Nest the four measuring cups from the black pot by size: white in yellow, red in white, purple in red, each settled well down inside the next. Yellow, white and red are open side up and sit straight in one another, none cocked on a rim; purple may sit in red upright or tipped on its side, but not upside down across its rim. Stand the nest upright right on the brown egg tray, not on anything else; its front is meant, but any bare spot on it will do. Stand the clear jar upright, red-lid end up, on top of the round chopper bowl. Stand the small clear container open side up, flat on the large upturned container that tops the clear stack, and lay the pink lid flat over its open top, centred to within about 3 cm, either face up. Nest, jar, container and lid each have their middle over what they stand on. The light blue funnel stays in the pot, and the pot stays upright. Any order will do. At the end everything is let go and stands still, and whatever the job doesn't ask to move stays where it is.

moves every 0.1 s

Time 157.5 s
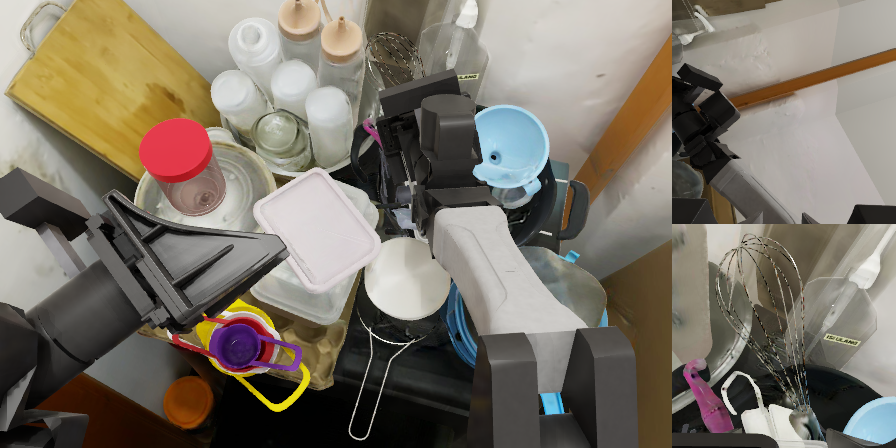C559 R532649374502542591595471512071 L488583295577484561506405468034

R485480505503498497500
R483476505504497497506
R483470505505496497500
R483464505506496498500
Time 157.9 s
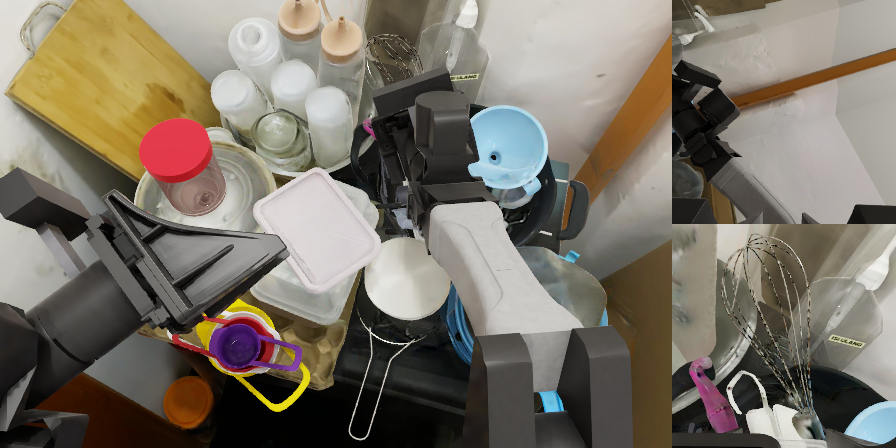C559 R531649374502544590594469514070 L488583295577484561506405468034

R483457506507495499500
R483450506508495499500
R484441505509494500506
R484433505511494501506
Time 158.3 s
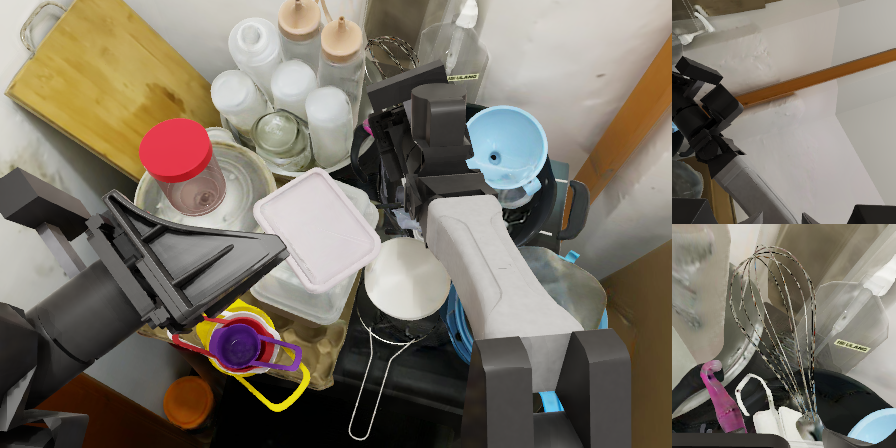C559 R529648374499546589594469517064 L488583295577484561506405468034

R486424503512494502500
R489427504513495502492
R491428504514497501495
R492421504515497502492
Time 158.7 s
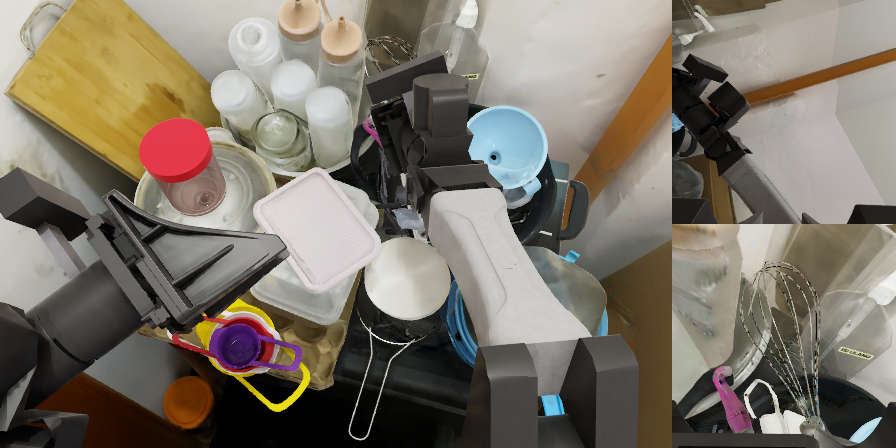C559 R527644373495547588594471520053 L488583295577484561506405468034

R493426504515497502492
R493429505515498501492
R494420502516497504492
R494424503515498503492
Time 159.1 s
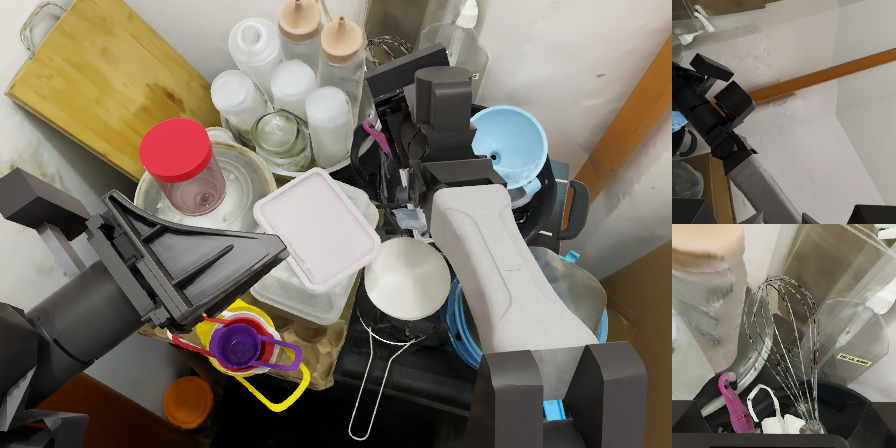C559 R526641373493547588593472522035 L488583295577484561506405468034

R495427503515498503492
R493418502516497505492
R494424501516498504492
R495427502515498504492
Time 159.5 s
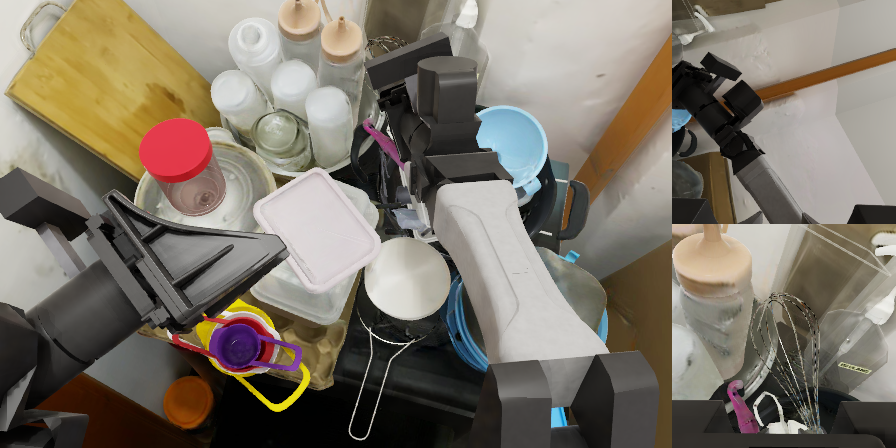C559 R524636372490545589594475524022 L488583295577484561506405468034

R498419499516498507492
R498425499515498506492
R500428500515499505495
R499420497517499507493
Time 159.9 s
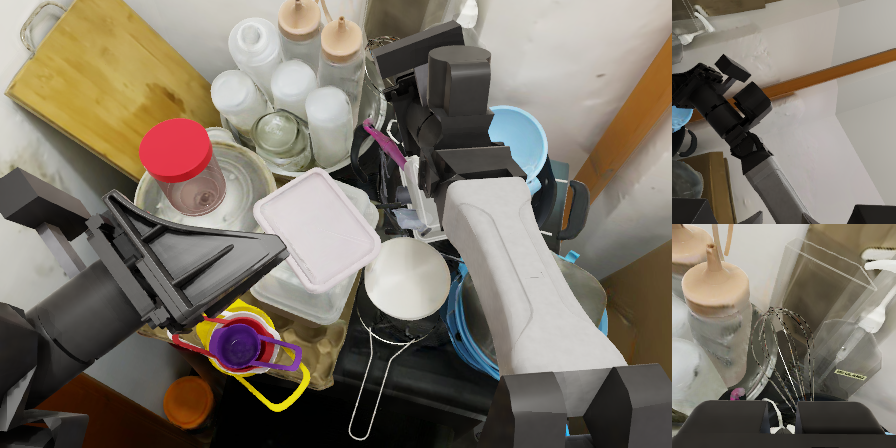C559 R524632372487543589595478524001 L488583295577484561506405468034

R497426498516499506500
R497422495516498508496
R497421493516497509495
R498426493515498509500
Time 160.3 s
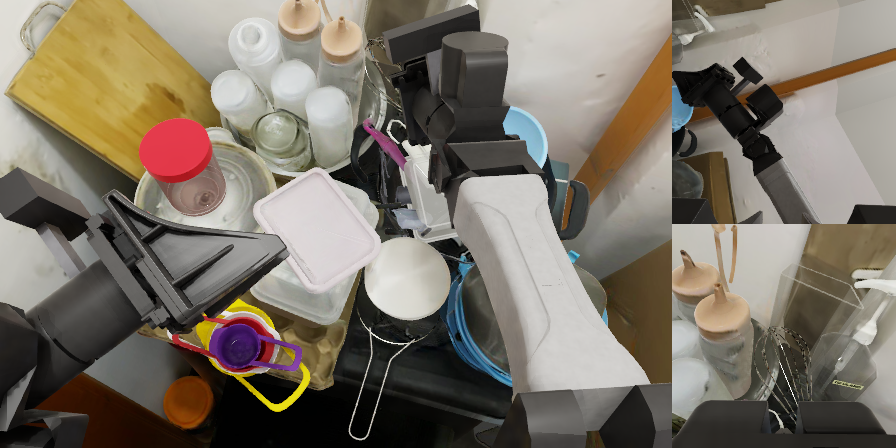C559 R524624371483538591596484525000 L488583295577484561506405468034

R499432494514498507500
R498441495513499505500
R497448496512499503500
R497451497512499502500
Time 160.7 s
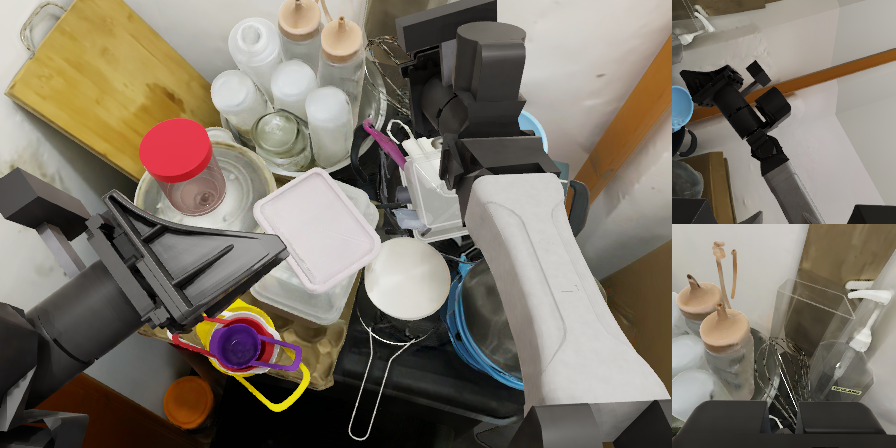C559 R524621371480536591596488525000 L488583295577484561506405468034

R497450497512500501500
R498450497512500501500
R498450497512500501500
R499453497512500501500
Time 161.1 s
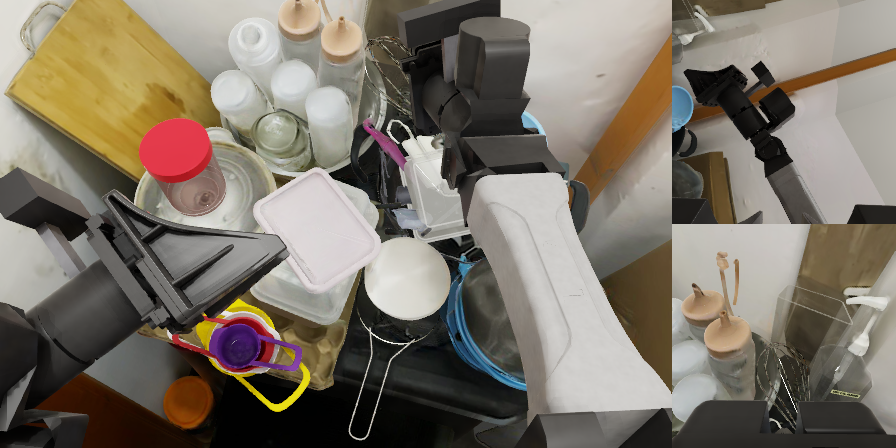C559 R524616370480534592596488525000 L488583295577484561506405468034

R499461499510500500500
R499475501507500500500
R499493502
R499505502
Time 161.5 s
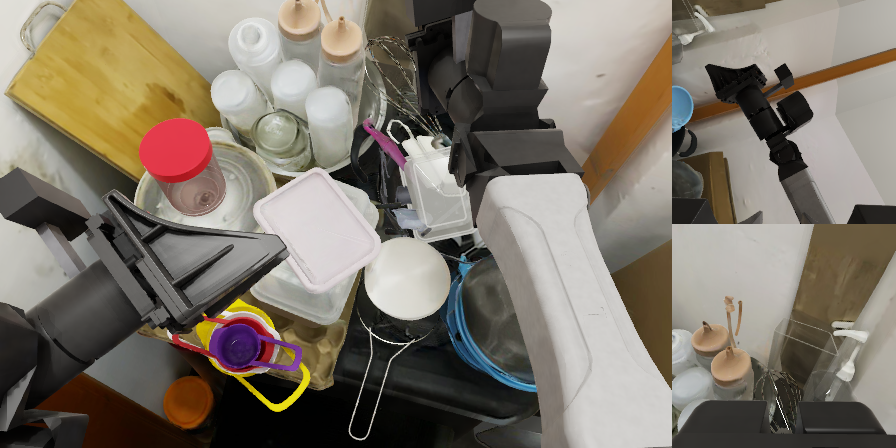C559 R524606370480525595596486524000 L488583295577484561506405468034

R500508502
R500508502
R501508502
R500508502
R500507502
R500507502
R500507501
R500505501
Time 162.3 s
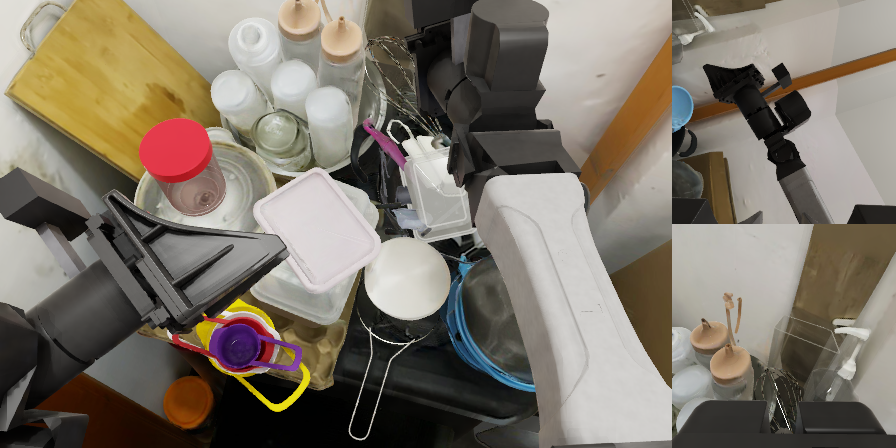C559 R524608370480526595596487524000 L488583295577484561506405468034

R500502500
hold
hold
hold
R502505501497501499540
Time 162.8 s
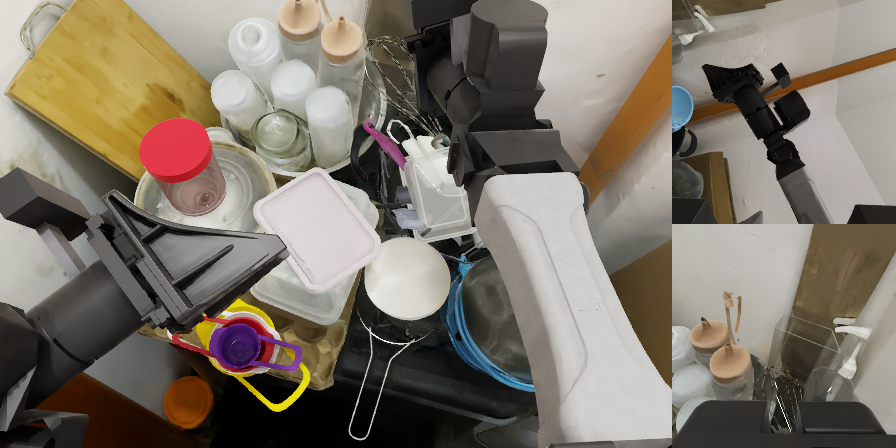C559 R524608370480526594596487524006 L488583295577484561506405468034

R504510502494503498540
R508522501487507495540
R512535499480511493540
R516544492475513490527
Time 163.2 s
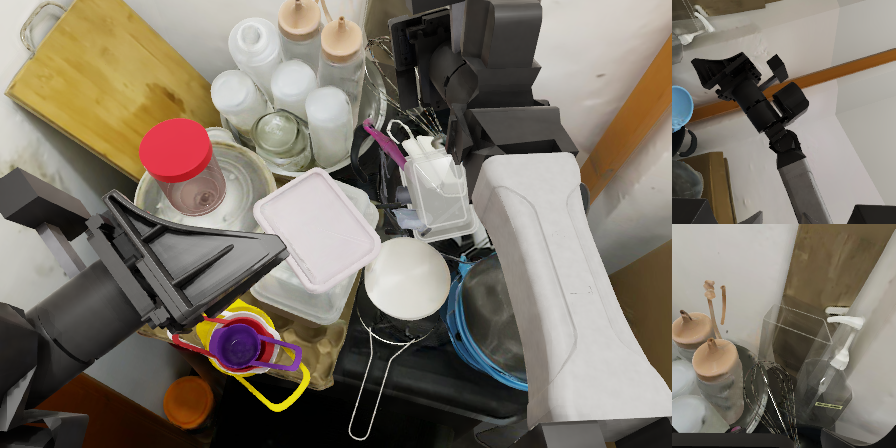C559 R527611373487535593597485519070 L488583295577484561506405468034

R515551484471513488510
R513554476472511488500
R511552473474509488500
R507550474480507491500
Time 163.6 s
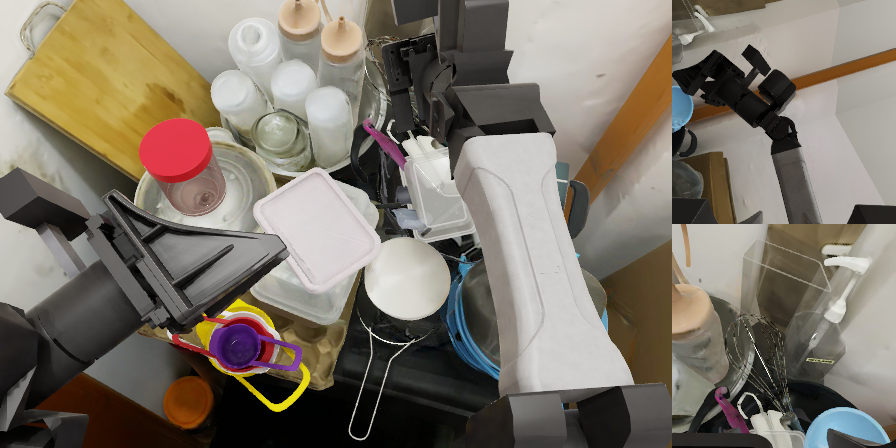C559 R530623369501556583597480513074 L488583295577484561506405468034

R504543481486505493500
R500535486492502495500
R498526490496501497500
R497510496
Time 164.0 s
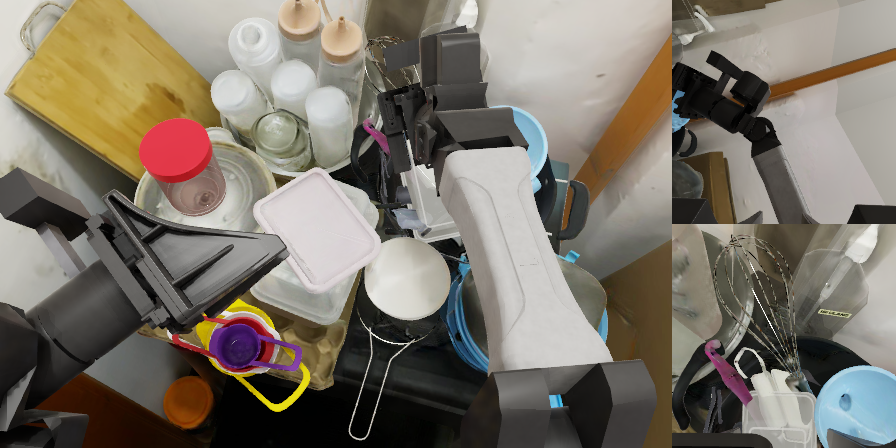C559 R532640363506568573596477513074 L488583295577484561506405468034

R496493502506500499500
R496480506509500499500
R496477505509500500500
R496475503508499500500
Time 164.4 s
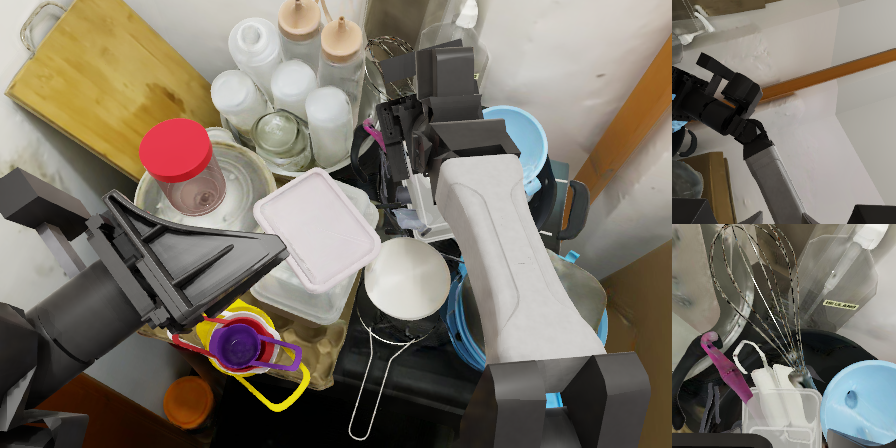C559 R532643363507568573596477513074 L488583295577484561506405468034

R496475502507499500500
R496475502507499500500
R496476501506499500500
R496478502506499500500
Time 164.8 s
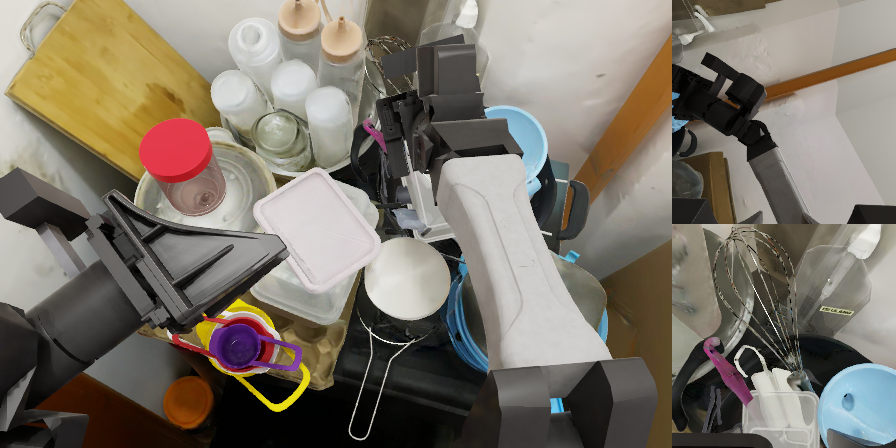C559 R531639364506565575596476512074 L488583295577484561506405468034

R497484502504500500500
R499495501
R500505499
R502509498
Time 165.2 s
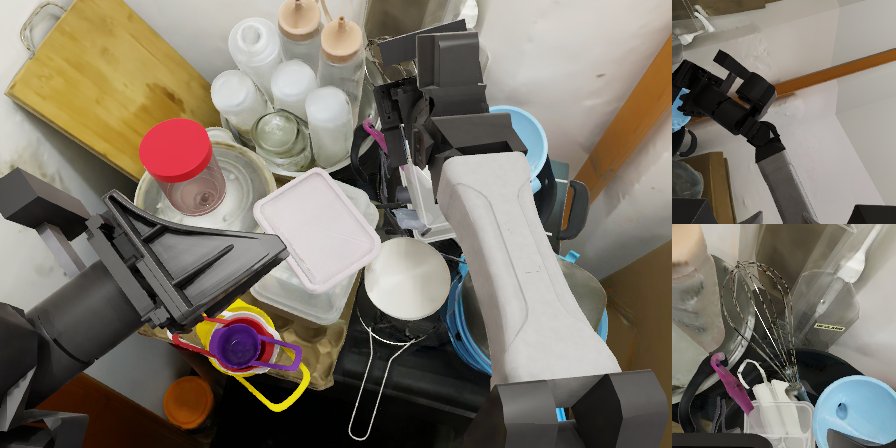C559 R530634364506562578596476512074 L488583295577484561506405468034

R501509498
R501509499
R501509499
R501508499
R500508499
R501508499
R501508499
R500507500
R500506500
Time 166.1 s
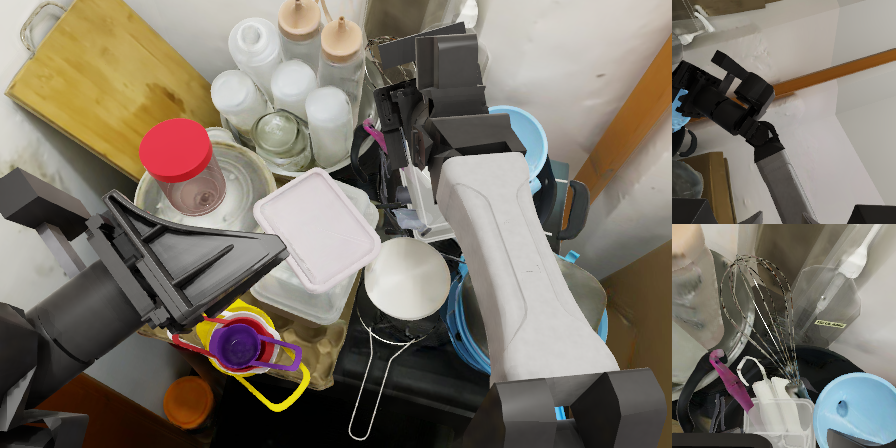C559 R530636364506563577596476512074 L488583295577484561506405468034

R500503500
hold
R500497501
R500496501
R500496501
R500496504504499500500
R499497507506499501500
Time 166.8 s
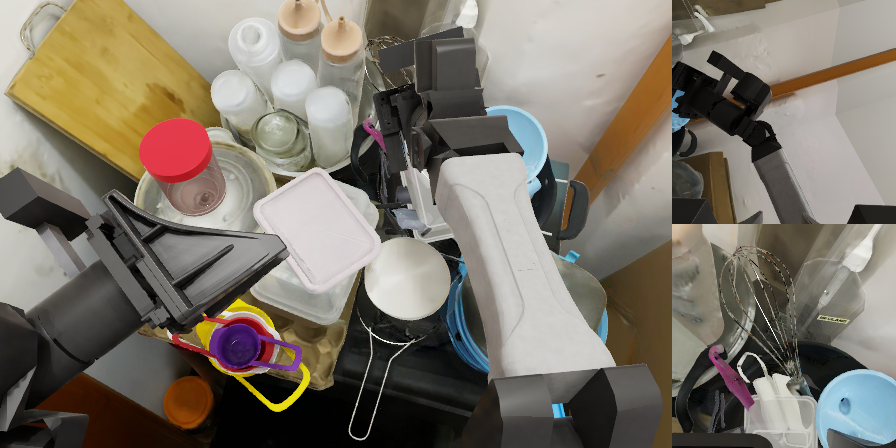C559 R530637364506564577596476512074 L488583295577484561506405468034

R499497509508499501500
R499495510509498501500
R499490512511498501500
R498484513512498502500
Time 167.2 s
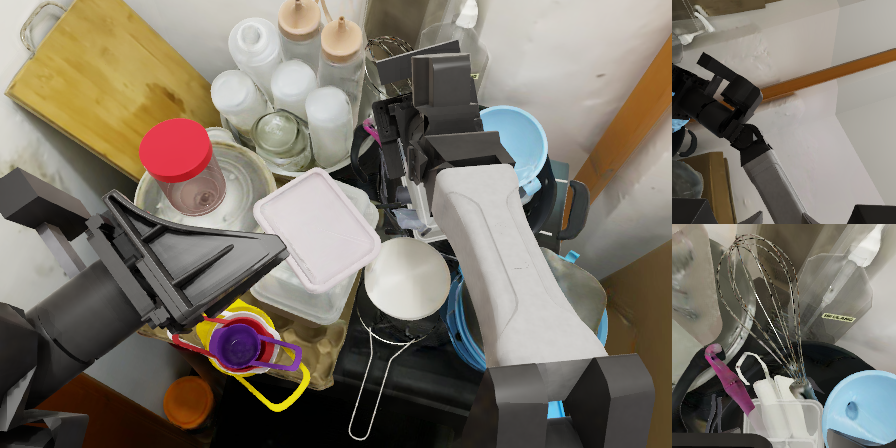C559 R530642366506562578596476511074 L488583295577484561506405468034

R498481514513497502500
R498479514514497502500
R498479513513497502500
R498479512513497502500
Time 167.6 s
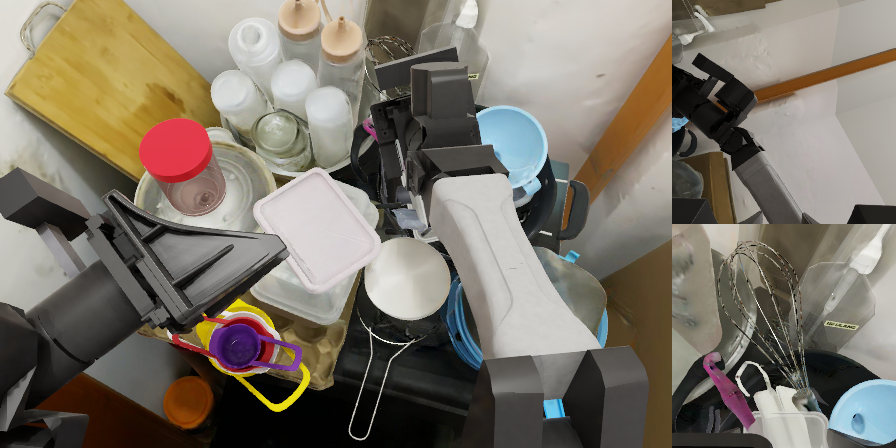C559 R530643368505557582596476511074 L488583295577484561506405468034

R498477512514497502500
R498478510513497502500
R499479509512497501500
R499477510512497501500
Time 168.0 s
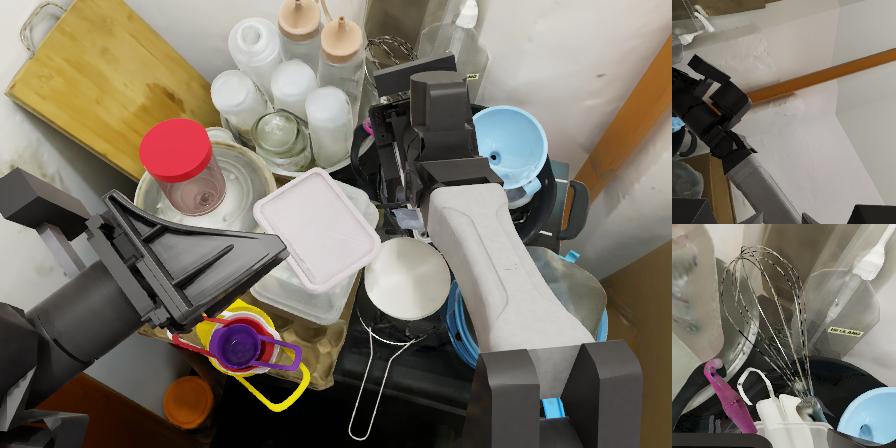C559 R529645371503552585597476511074 L488583295577484561506405468034

R500476509511498501500
R501480507510498501500
R502485506509498501500
R502488504508498501500
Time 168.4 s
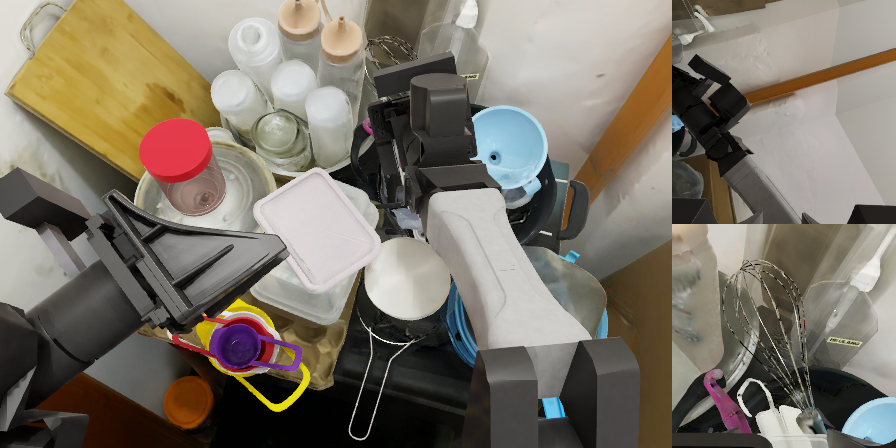C559 R528645372502547588597476511074 L488583295577484561506405468034

R503489504507498501500
R504489505507498501500
R505489505507498500500
R505493504506499500500
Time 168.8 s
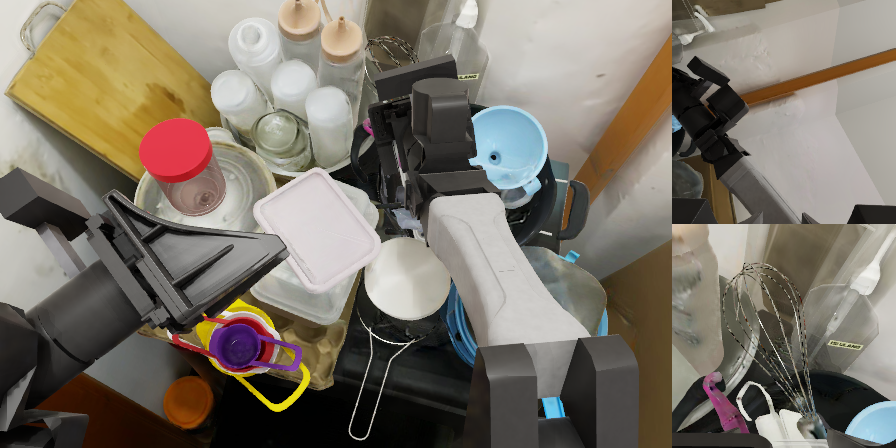C559 R528645373501545590597477511074 L488583295577484561506405468034

R505497502505499500500
R504498501505499500500
R505499500504499500500
R505500499504499500500
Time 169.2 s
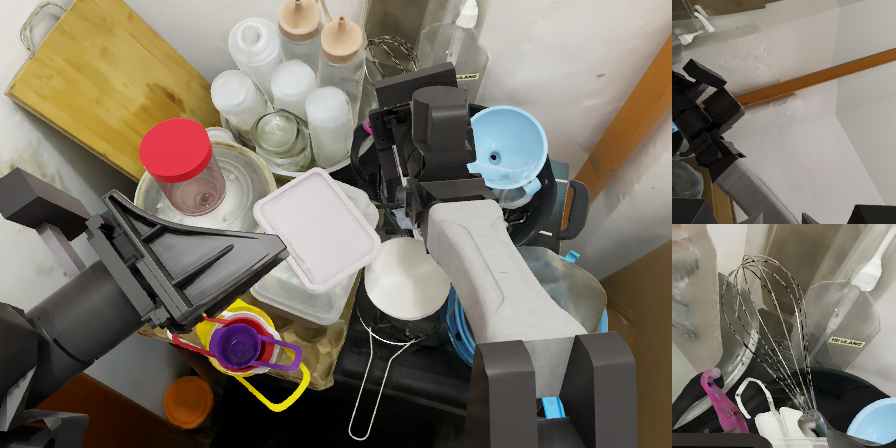C559 R529647373501543590597476510074 L488583295577484561506405468034

R506497500504499500500
R506497499504499500500
R506499497503499501500
R506500496
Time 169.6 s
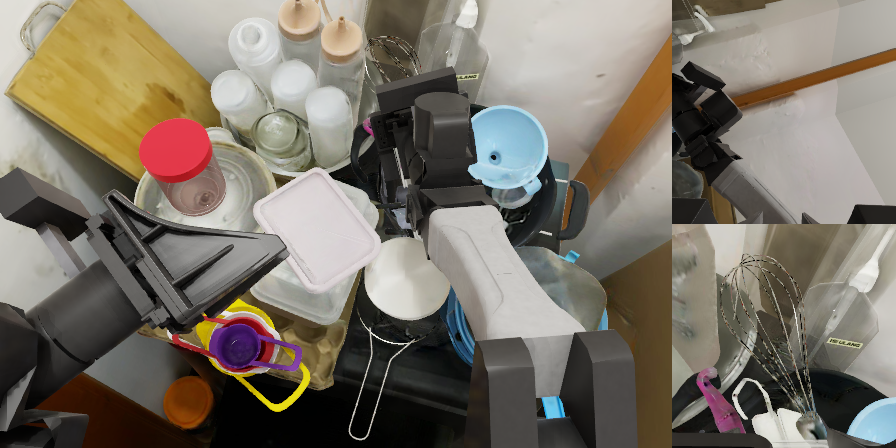C559 R529648374501540591596476510074 L488583295577484561506405468034

R506501495
R505504493
R504505492
R504507490
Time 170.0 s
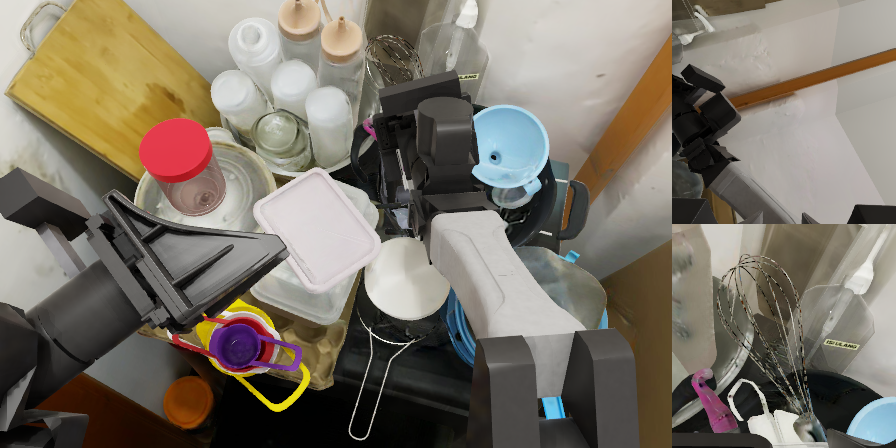C559 R530648374501538593597475509074 L488583295577484561506405468034

R505510489497499501500
R506512488497499501500
R506512488496499501500
R506512488495499501500
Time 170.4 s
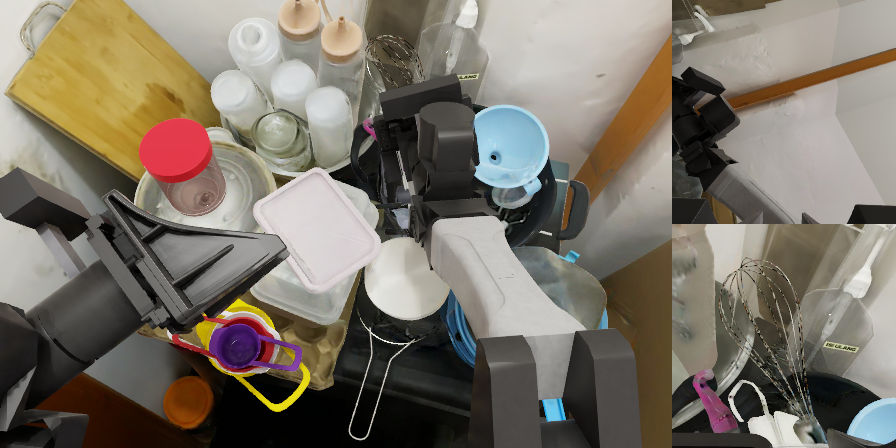C559 R530648374500535594596475509074 L488583295577484561506405468034

R500500500500500500500
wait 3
R501497500497500501500
R501495500494499501500
R500494500494499501500
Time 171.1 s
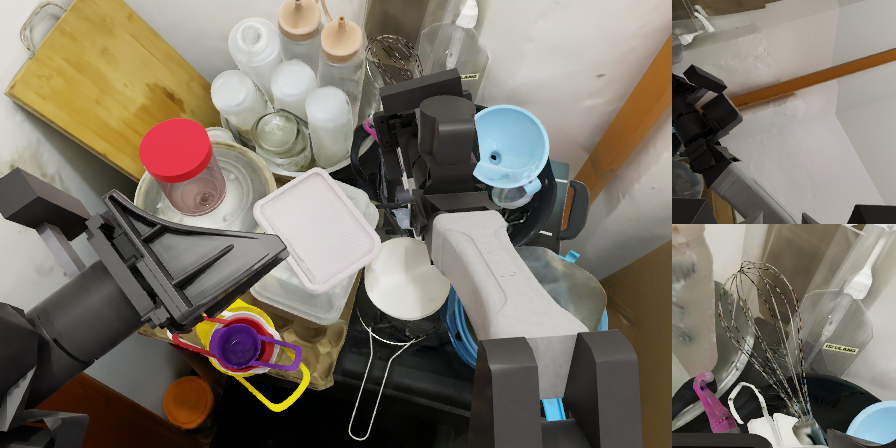C559 R530646375500537593596475510074 L488583295577484561506405468034

R501497498496499501500
R503503495496500501500
R504508493496500501500
R504507493
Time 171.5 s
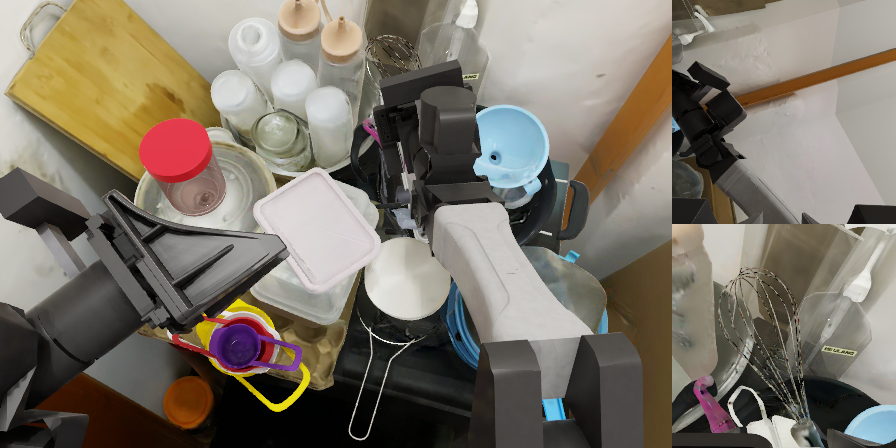C559 R530645375500539592596475510074 L488583295577484561506405468034

R504506494
R504508493
R504507494
R504505495
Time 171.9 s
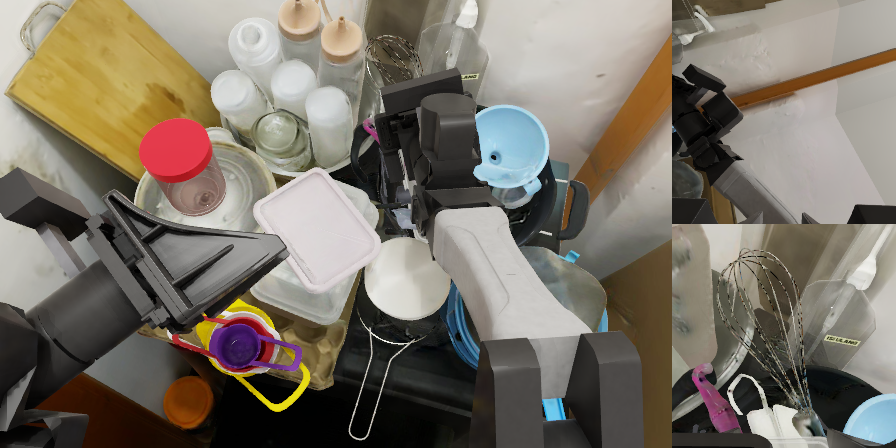C559 R531648373501541591596475510074 L488583295577484561506405468034

R504501496
R504503495
R504505494
R504506493
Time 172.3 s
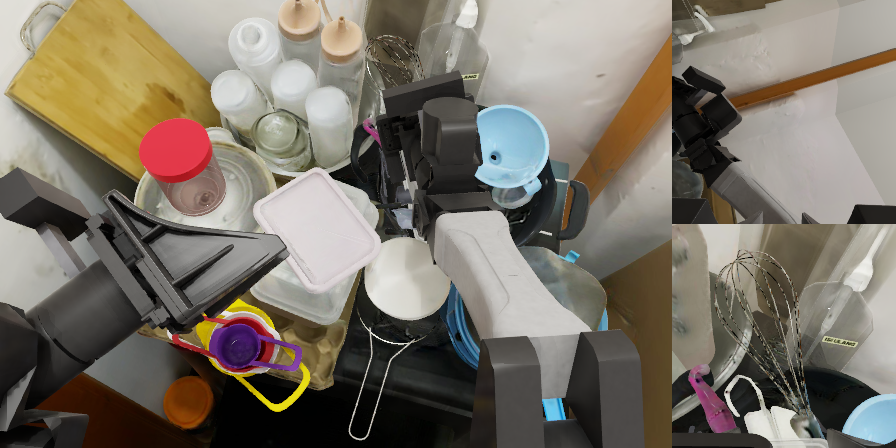C559 R531648374501539592596475510074 L488583295577484561506405468034

R504508492
R504509491
R504511490
R504512489497499501500
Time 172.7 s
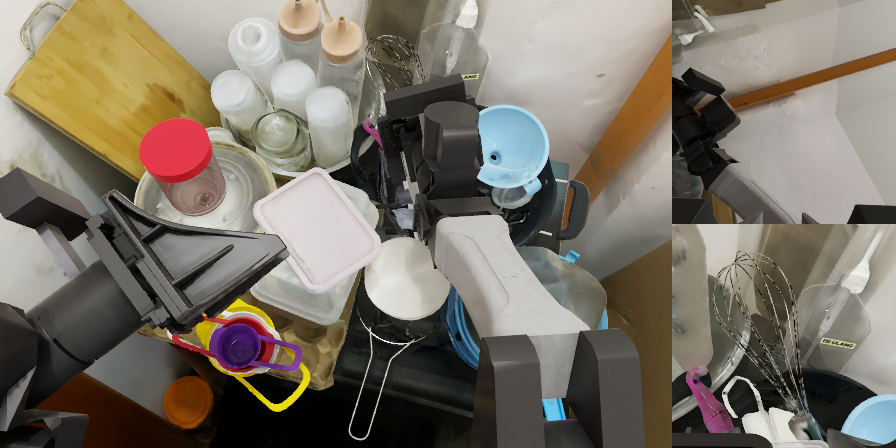C559 R531648374501536593596475509074 L488583295577484561506405468034

R504512488496499501500
R503513488495499501500
R504512488495499501500
R504512488494499501500
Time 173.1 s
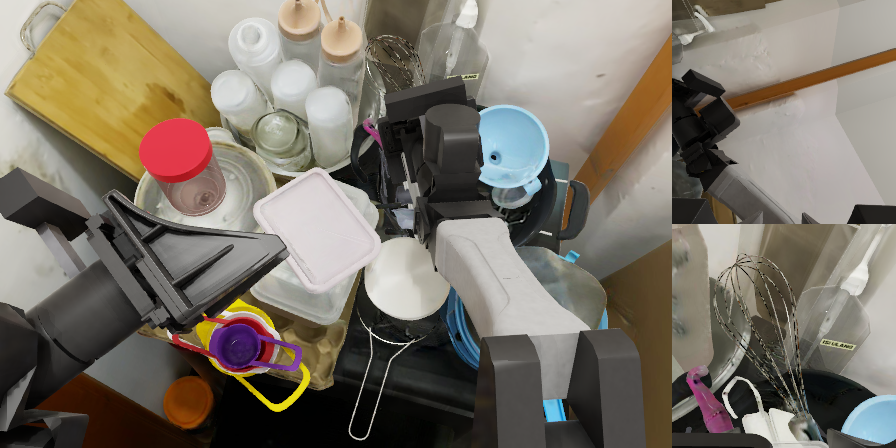C559 R531648374500535594596475509074 L488583295577484561506405468034

R504513488494499501500
R504513488494500501500
R503513489494500501500
R502512491494501501500
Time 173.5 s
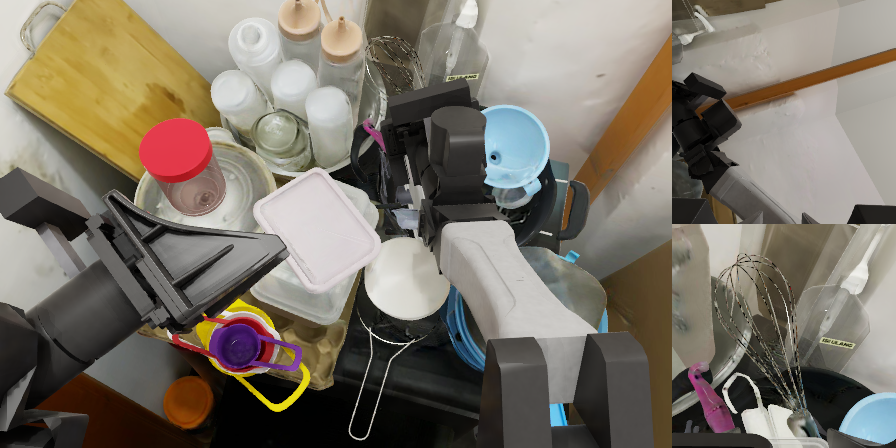C559 R532648373499536593596476511074 L488583295577484561506405468034

R500500500500500500500
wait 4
R500502500
R500502500
hold
hold
R500510501
R500512501
R500513501500500501500
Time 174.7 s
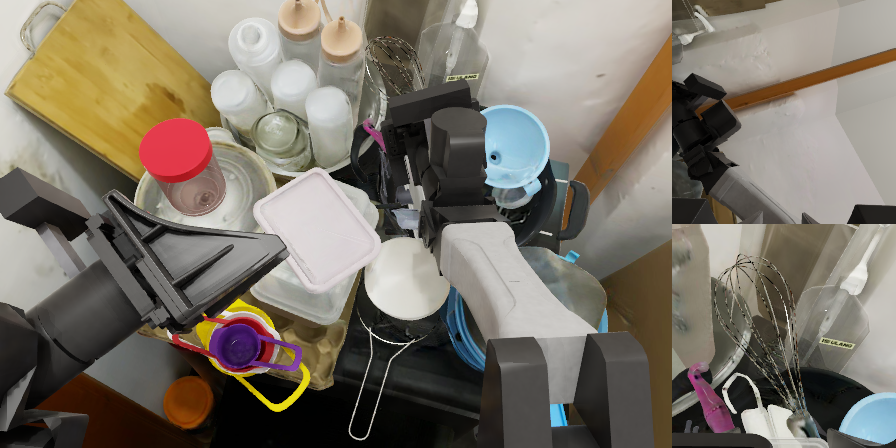C559 R532648373499535594596476511074 L488583295577484561506405468034

R500515501499501502500
R500516501499501503500
R501517501498501504500
R500519501498502505500
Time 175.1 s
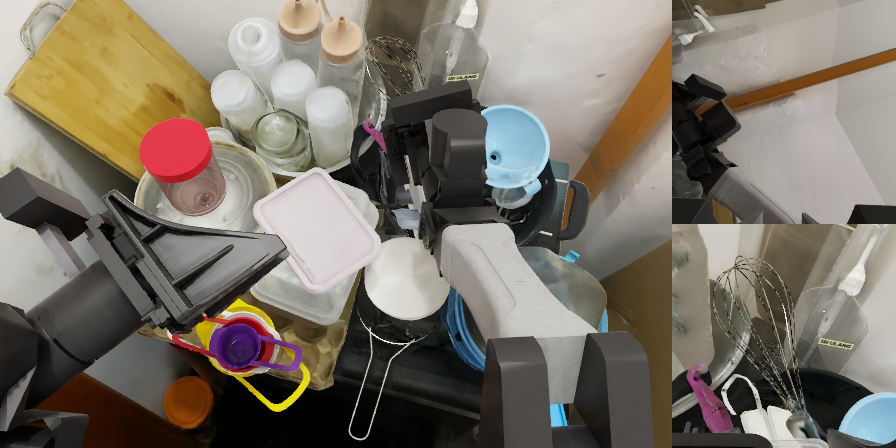C559 R532648373499534594597477510074 L488583295577484561506405468034

R501521501498502506500
R501523501498503506500
R501524500497502506500
R501527500497501503500
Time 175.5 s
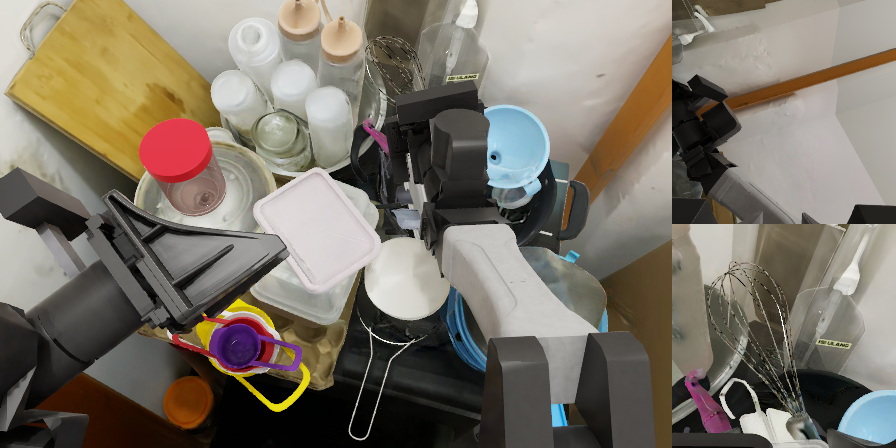C559 R532647373499532595598480508074 L488583295577484561506405468034

R501529500496500500500
R501531500496499496500
R500532500496498494500
R500533500496497492500
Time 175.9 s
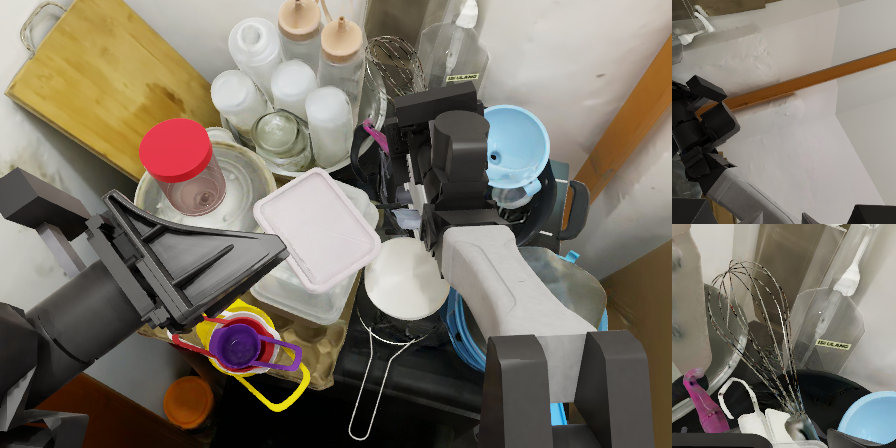C559 R532648374499532595597478508074 L488583295577484561506405468034

R499534499496497492500
R499535499495497493500
R499536499495498495500
R499537499495500498500
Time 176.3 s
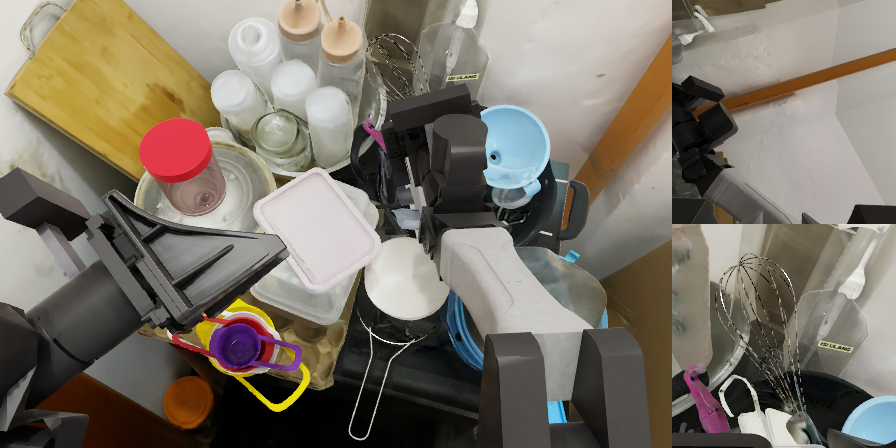C559 R532649374498531595596474510074 L488583295577484561506405468034

R499537499495501501500
R499537498494501503500
R499538497493502505500
R499539497493502505500
